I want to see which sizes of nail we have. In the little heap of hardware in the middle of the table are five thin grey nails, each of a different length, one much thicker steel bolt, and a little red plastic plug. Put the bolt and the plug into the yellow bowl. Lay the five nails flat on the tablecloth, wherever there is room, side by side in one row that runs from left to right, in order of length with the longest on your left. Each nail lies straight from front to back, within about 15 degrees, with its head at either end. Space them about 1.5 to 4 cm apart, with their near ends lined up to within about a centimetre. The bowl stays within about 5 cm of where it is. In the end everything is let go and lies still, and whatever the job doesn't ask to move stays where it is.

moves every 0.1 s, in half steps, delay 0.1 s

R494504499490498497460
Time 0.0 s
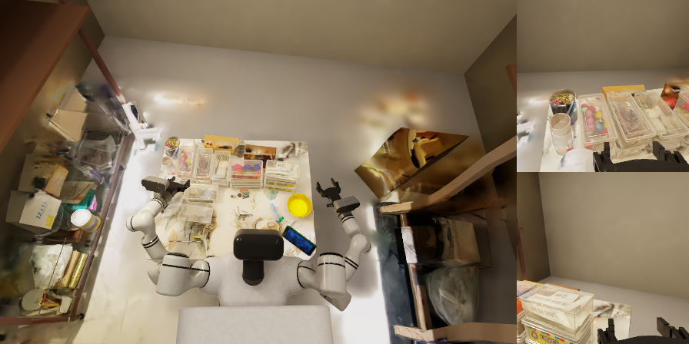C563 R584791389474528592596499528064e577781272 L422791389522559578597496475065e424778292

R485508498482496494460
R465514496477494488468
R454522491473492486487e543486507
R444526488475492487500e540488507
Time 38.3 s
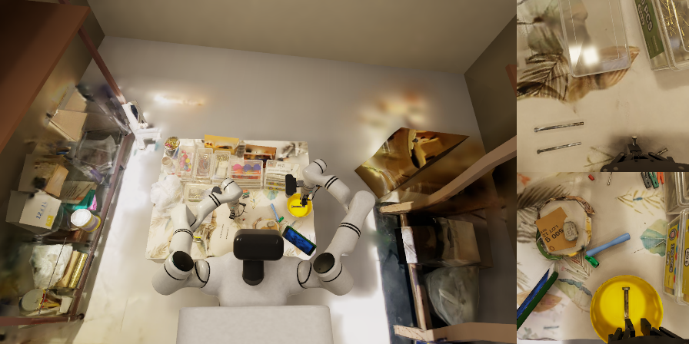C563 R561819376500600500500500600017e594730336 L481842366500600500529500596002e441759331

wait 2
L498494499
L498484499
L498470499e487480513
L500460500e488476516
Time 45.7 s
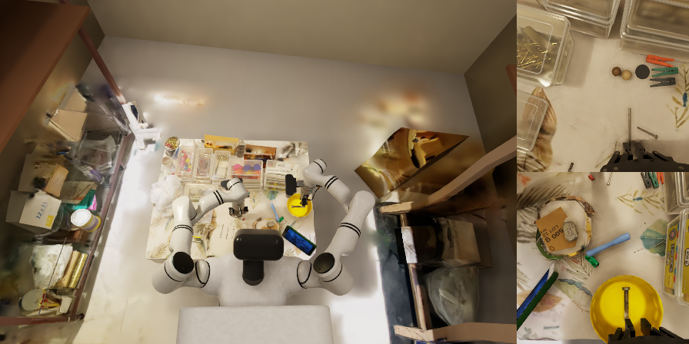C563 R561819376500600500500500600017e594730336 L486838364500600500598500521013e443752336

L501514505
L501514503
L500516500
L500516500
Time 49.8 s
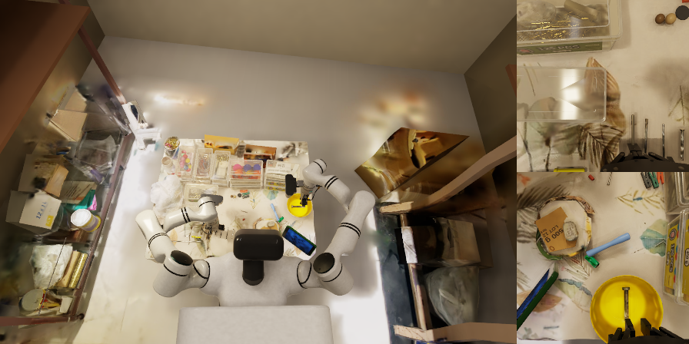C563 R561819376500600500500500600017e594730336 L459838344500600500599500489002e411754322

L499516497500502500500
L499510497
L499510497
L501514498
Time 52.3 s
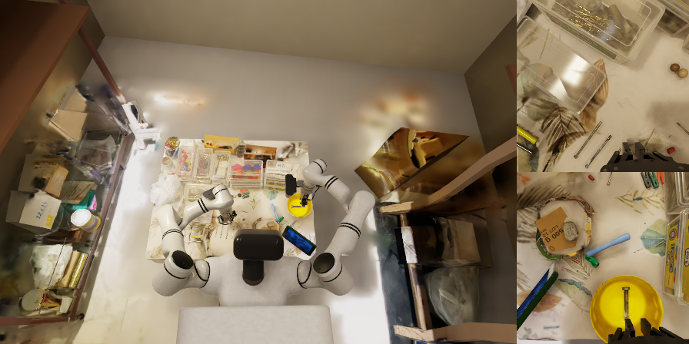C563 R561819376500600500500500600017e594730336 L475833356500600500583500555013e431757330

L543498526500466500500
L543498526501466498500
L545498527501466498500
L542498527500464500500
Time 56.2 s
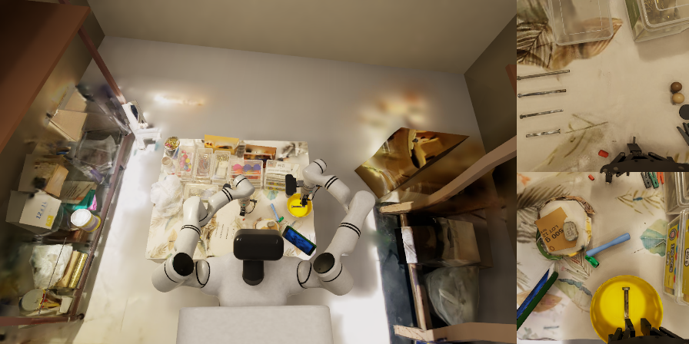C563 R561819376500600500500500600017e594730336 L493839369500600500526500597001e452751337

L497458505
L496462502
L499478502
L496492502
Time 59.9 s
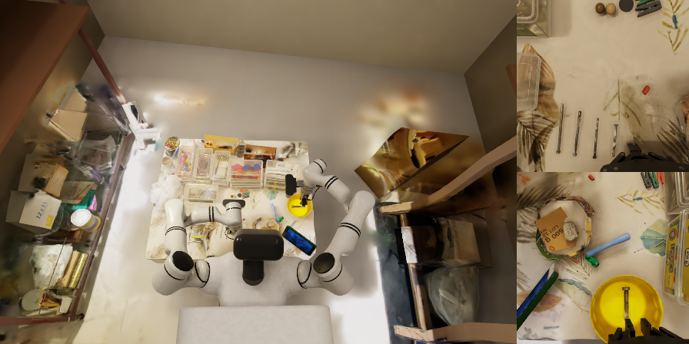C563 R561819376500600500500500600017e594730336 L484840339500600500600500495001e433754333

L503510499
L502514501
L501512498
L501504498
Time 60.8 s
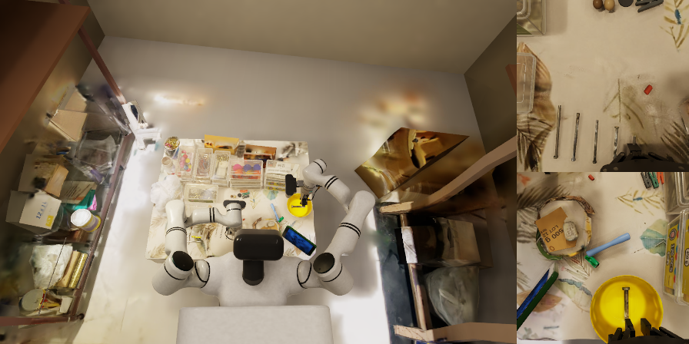C563 R561819376500600500498500600017e593730336 L484841339500600500600500495003e433754333

R466500494500480500500 L501468498500500500510
R455500490500480500500 L500438500
R459500490498482499500 L500442504
R451502489498480499500 L489446507
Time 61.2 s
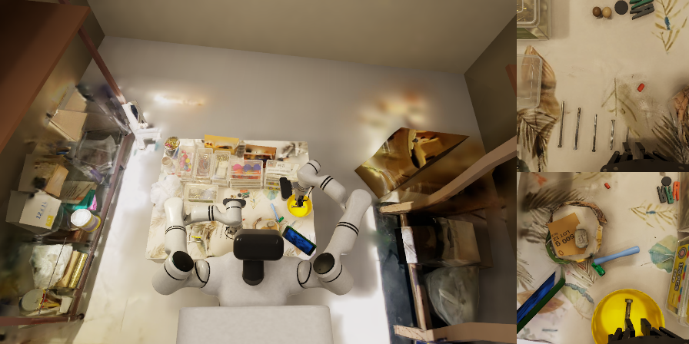C563 R553818374500600500485500599017e590730338 L485833338500600499600500495013e432751335

R436502485500478500500 L480438507
R447500487500484500500 L480452509
R451500489500484500500 L462466512500502500500
R444500488500482500500 L445466514e451486489
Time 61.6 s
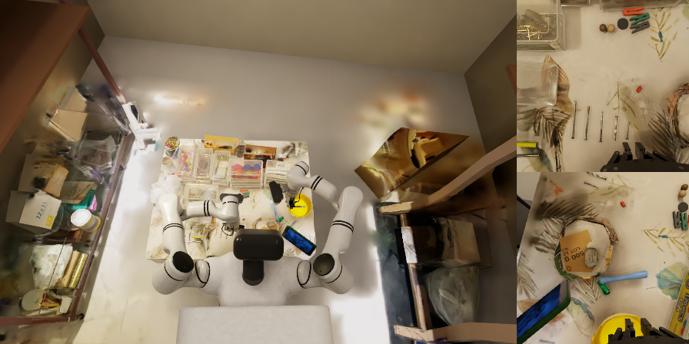C563 R543819372500600500473500596017e583731340 L481823339501600499600499493013e428746336

R444500488500482500500 L444470516502500501500e454490487
R451500489500484500500 L441484514
R451502489501482498500 L432492516499502502500
R447502487501482498500 L426494519
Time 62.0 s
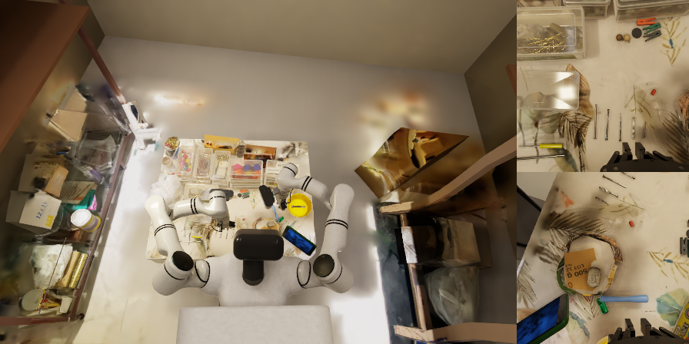C563 R531819370500600500461500592017e576731343 L468818343500600499600500491013e418743333

R444500488498482499500 L429496518
R444500488498482499500 L426500519500500500500
R444500485500482500500e454510503 L427500517
R438506484500480500500e448514502 L429500518500498500500
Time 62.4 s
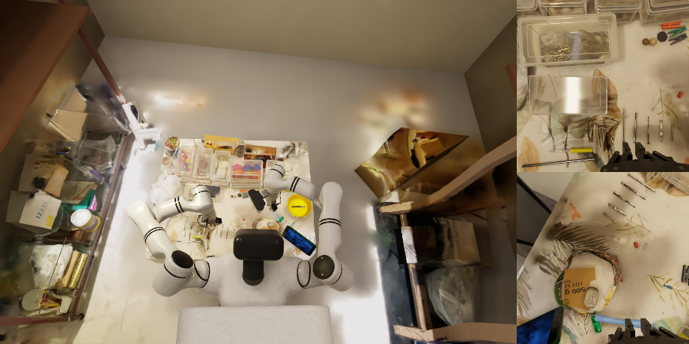C563 R520819367500600500449500586017e566732344 L454818346500600499599500489013e407740327

R432512485500478500500 L430500516500500500500
R445510486500484500500 L446500512e472500469
R451522489500486500500 L468500507e486504480
R448538490500482500500 L480502502500500500500
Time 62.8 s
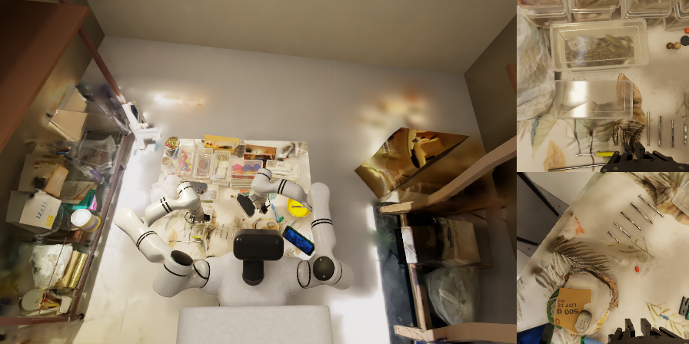C563 R509821365500600500439500579017e556734343 L444818349500600499599500489013e400738321

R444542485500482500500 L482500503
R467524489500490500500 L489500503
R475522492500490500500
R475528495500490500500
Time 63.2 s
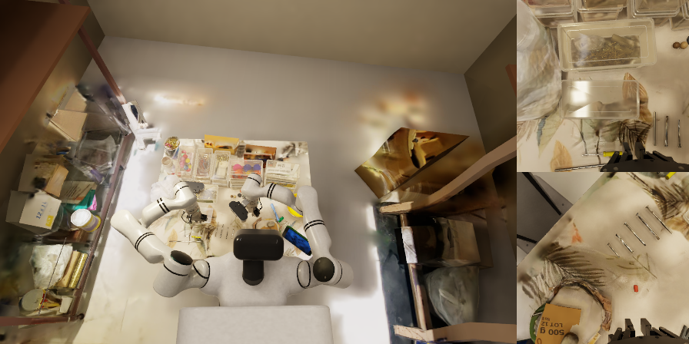C563 R501828363500600500432500573017e547737341 L441818349500600500599500488013e399738320

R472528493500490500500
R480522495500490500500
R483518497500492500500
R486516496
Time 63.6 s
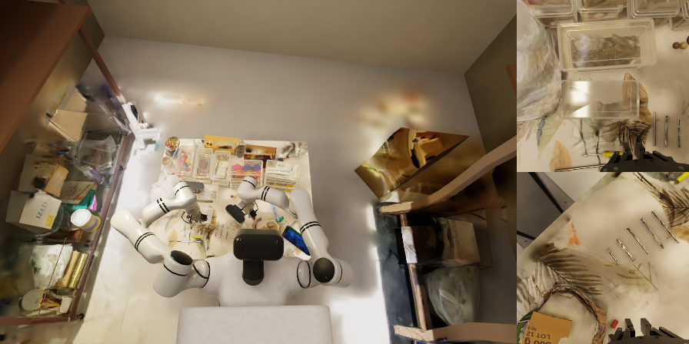C563 R497833362500600499427501568017e543739340 L441818349500600500599500488013e399738320

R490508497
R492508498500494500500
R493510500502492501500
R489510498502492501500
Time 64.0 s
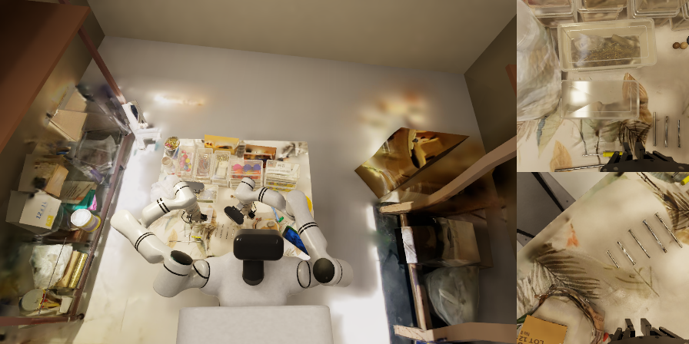C563 R495834362500600500425500566017e540739338 L441818349500600500599500488013e399738320

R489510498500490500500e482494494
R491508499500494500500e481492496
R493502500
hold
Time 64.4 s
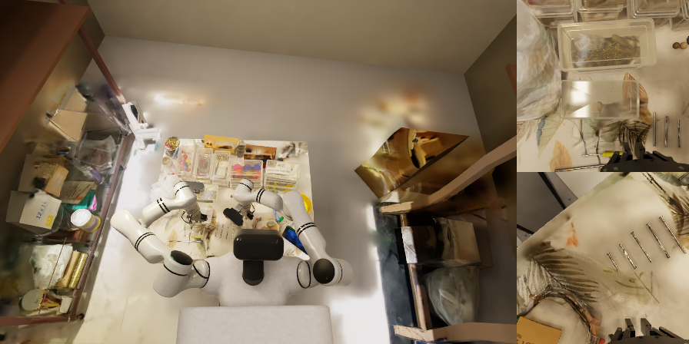C563 R493836361500600500422500563017e538739338 L441818349500600500599500488013e399738320

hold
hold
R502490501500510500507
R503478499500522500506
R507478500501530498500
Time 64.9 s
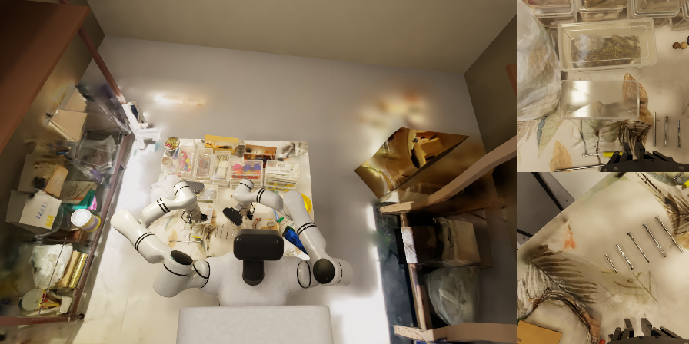C563 R494834361500600500428500569022e539738338 L441818349500600500599500488013e399738320

R510484499500534500500
R513492498500534500500
R516498500500536500500
R516500500500536500500
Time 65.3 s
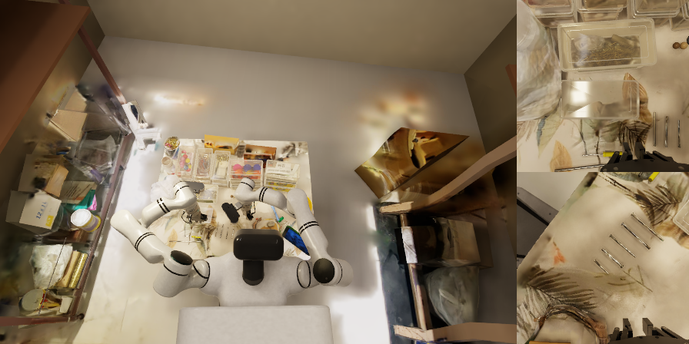C563 R495832361499600500449500586023e542737340 L441818349500600500599500488013e399738320

R519500500499536497500
R519500500499536497500
R517500499500534500500
R517500499500534500500
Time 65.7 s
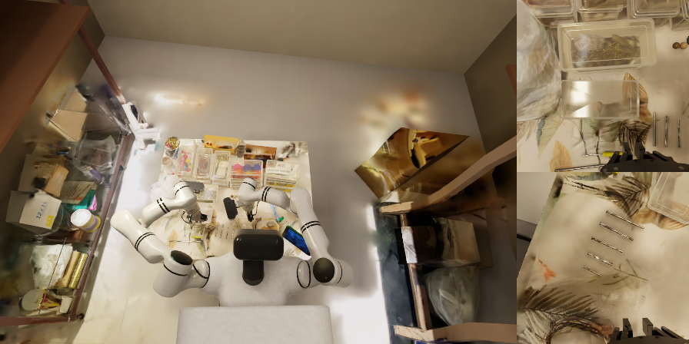C563 R498832361500600500474500596023e545738341 L441818349500600500599500488013e399738320

R519500500500536500500
R519500500500536500500
R519500500501536498500
R519500500501536498500e514494504
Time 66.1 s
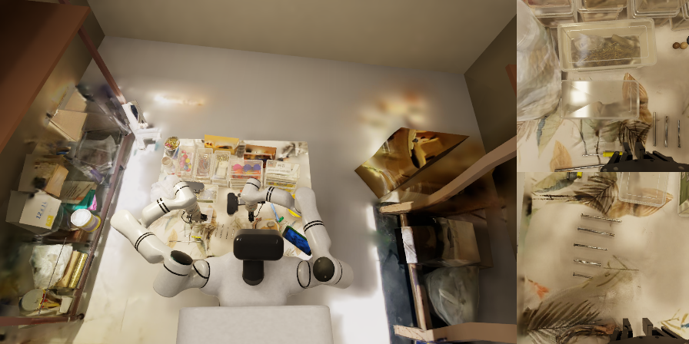C563 R501832361500600500502500600023e549738342 L441818349500600500599500488013e399738320

R518500497498534499500
R514500499500536500500
R514500499500536500500
R517500499500534500500
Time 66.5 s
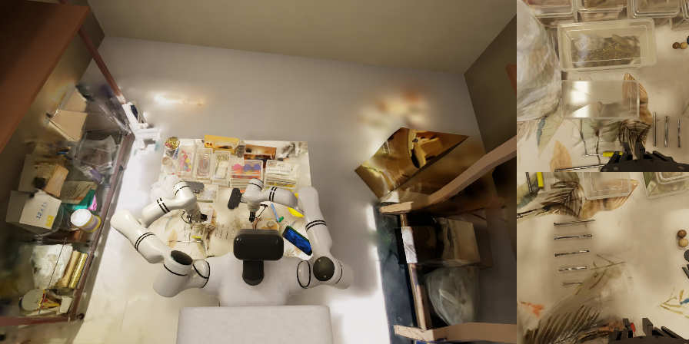C563 R504832360500600500528500596023e552738342 L441818349500600500599500488013e399738320

R519500500500536500500
R517500499500536500500
R517500499500536500500
R514502499500536500500
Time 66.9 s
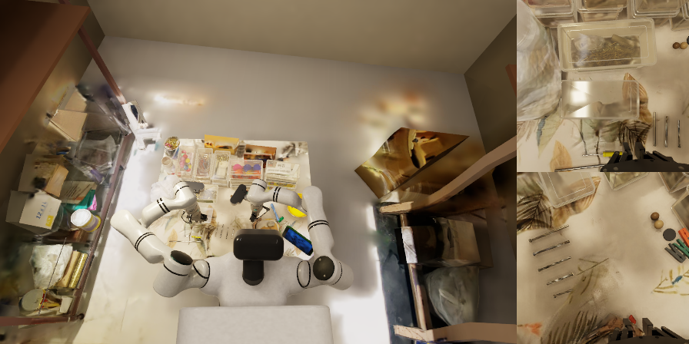C563 R507832360500600500553500585023e555738342 L441818349500600500599500488013e399738320

R513504498500536500500
R510502499500532500500
R507502500500526500500
R503500499500514500500
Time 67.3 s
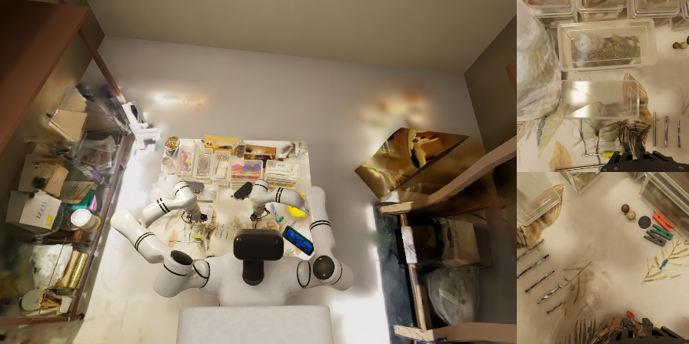C563 R509833360500600500572500569023e557739342 L441818349500600500599500488013e399738320

hold
hold
hold
R498502503500508500500
R495508509500518500500
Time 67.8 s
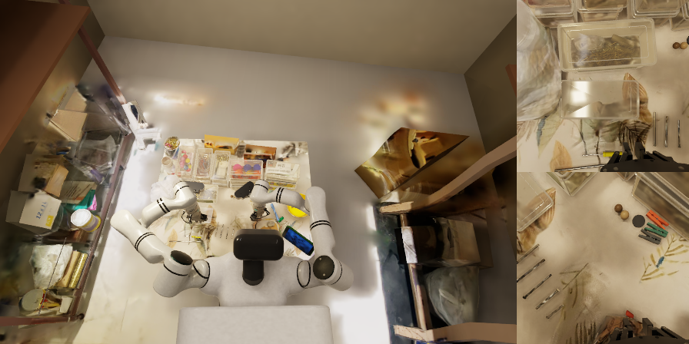C563 R509833360500600500575500567023e557739342 L441818349500600500599500488013e399738320

R494506506500514500500
R492506505500510500500
R491510507500512500500
R492510505500510500500
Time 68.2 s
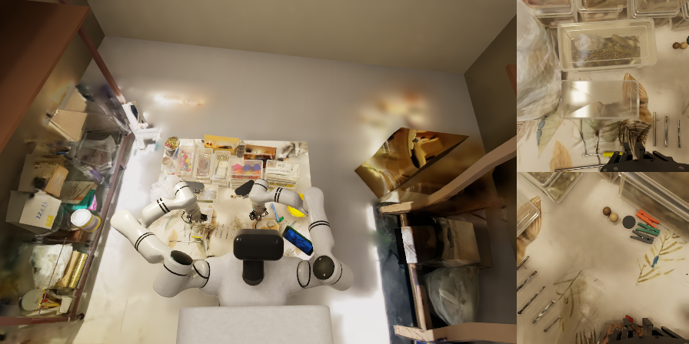C563 R509835361501600500581500558023e556740342 L441818349500600500599500488013e399738320

R495510501
R496512502500502500500
R499512502
R499512502
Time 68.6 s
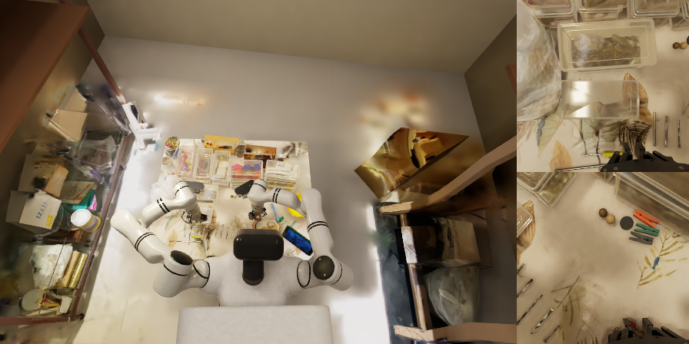C563 R508837361500600499583500556023e554742341 L441818349500600500599500488013e399738320

R500514500
R500512500
R500512500
R502514501
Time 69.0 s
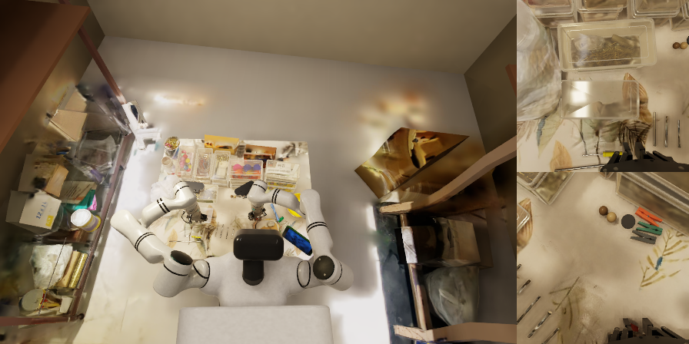C563 R508839361500600499583500556023e553743341 L441818349500600500599500488013e399738320

R503512499
R503510499
R503506499
R503504499
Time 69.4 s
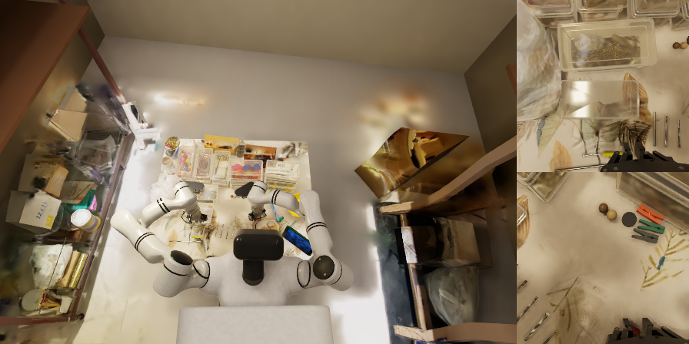C563 R508841361500600499583500556023e553744340 L441818349500600500599500488013e399738320

R501502498
hold
hold
hold
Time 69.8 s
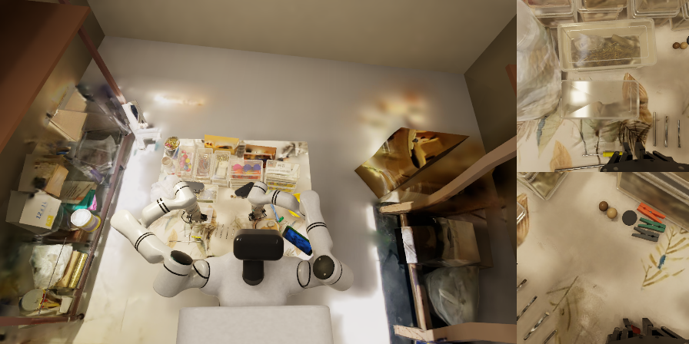C563 R508841361501600499583500556023e554744340 L441818349500600500599500488013e399738320

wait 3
R500502500502502501500
R500506500
R502504501500500500477
R502502501500500500477
R500500500500500500488
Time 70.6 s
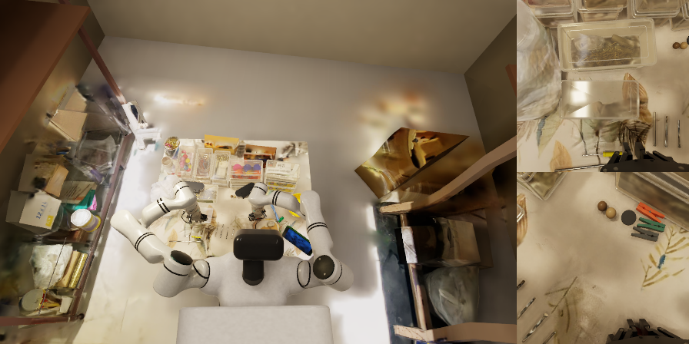C563 R508842361500600500583500556010e554744340 L441818349500600500599500488013e399738320

R500500500500500500491
R500500500500500500491
R500500500500500500491
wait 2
R497498505
R494494510
R491486511
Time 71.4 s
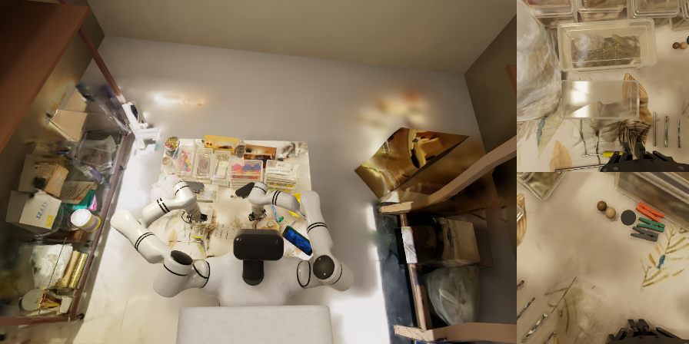C563 R508841362500600500583500556010e553744340 L441818349500600500599500488013e399738320

R491480507
R495470504
R500462504
R498460503
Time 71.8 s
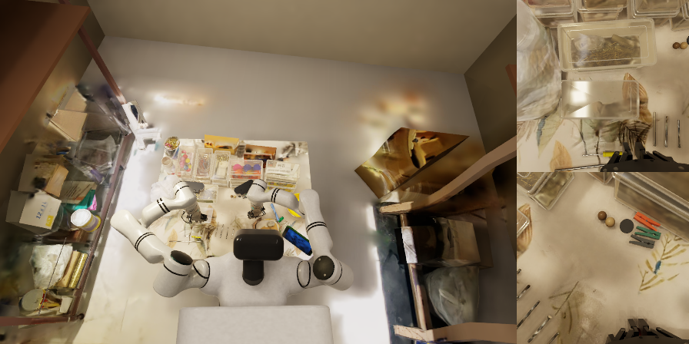C563 R507836363500600500583500556010e553741341 L441818349500600500599500488013e399738320

R499462502
R499478502
R500492500
hold
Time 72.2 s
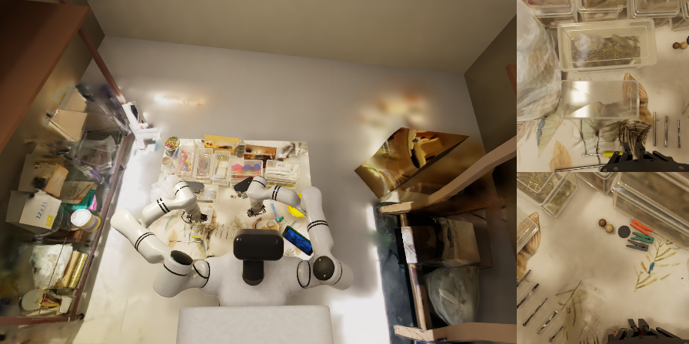C563 R507832363500600500583500556010e554738342 L441818349500600500599500488013e399738320

hold
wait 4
R510470503500492500491
R520442505500486500491
R544448512500482500491
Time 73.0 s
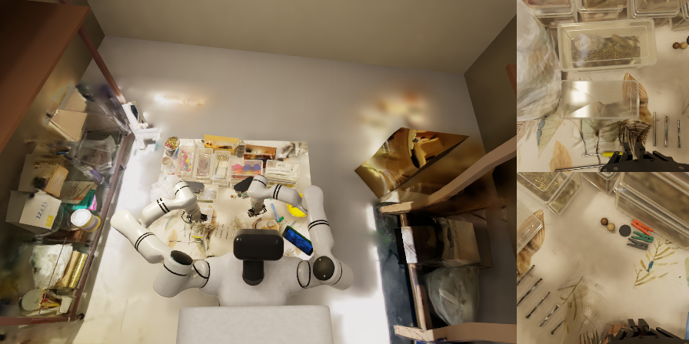C563 R508826363500600500580500560010e557736343 L441818349500600500599500488013e399738320

R564466515500480500491
R552482510501488498491
R552492510501488498491
R564500510500484500491
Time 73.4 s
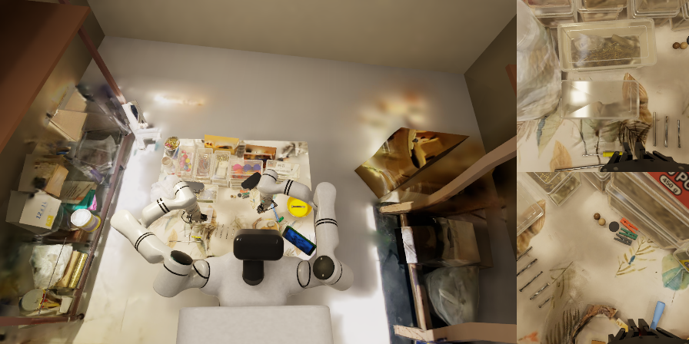C563 R518821365500600500571500571010e567732344 L441818349500600500599500488013e399738320

R573502513500488500491
R572502512500486500491
R572502512500484500491
R570502511500486500491
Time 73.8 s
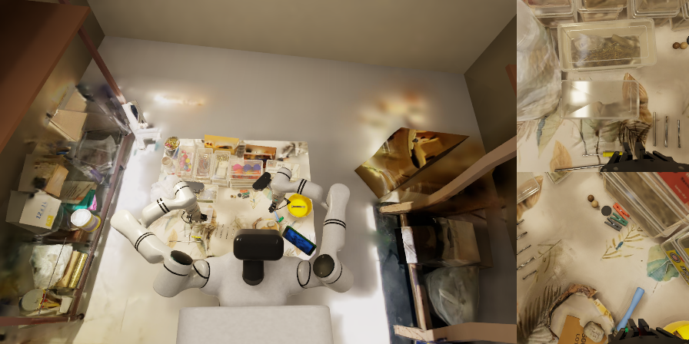C563 R533821367500600500562500579010e578732342 L441818349500600500599500488013e399738320

R570502511500486500491
R572500512500486500491e550506479
R568500510500488500491e546508478
R569510509500484500491
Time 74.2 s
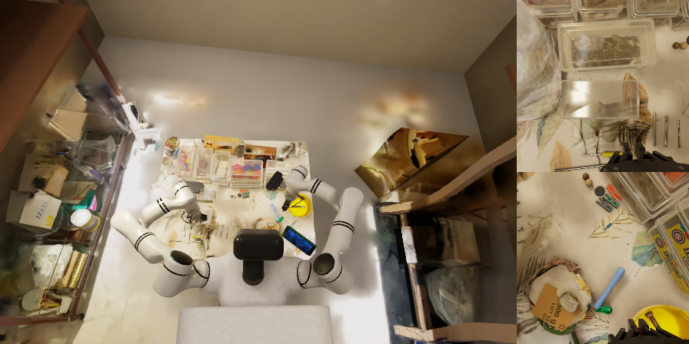C563 R547821369500600500552500585010e588732338 L441818349500600500599500488013e399738320

R571518510500480500491
R549514508500490500491
R532530505500492500491
R523550504500484500491
